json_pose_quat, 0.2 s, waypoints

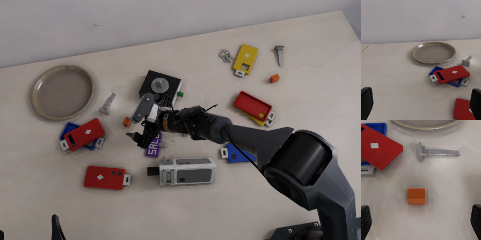R 428 70 61, 44 64 -63, 82 -57 0, 98. L 179 316 192, 97 8 -23, 5 -99 -10, 100. Camera 116 11 764, 37 -8 -92, -21 -98 0
{"right": {"position": [0.428, 0.070, 0.061], "rotation": [0.200, -0.797, -0.421, -0.384], "gripper": 0.098}, "left": {"position": [0.179, 0.316, 0.192], "rotation": [0.058, -0.784, 0.011, -0.618], "gripper": 0.100}}

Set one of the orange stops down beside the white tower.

{"right": {"position": [0.422, 0.070, 0.049], "rotation": [0.198, -0.800, -0.426, -0.373], "gripper": 0.100}}
